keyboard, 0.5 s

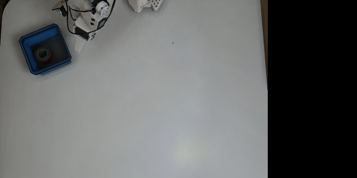R -134 627 231, -30 92 -25, 43 36 83, 38. Camera 713, -1 98 18, 100 1 0

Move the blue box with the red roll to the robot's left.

> a50 f8 w19 i1 e33 l13 x13
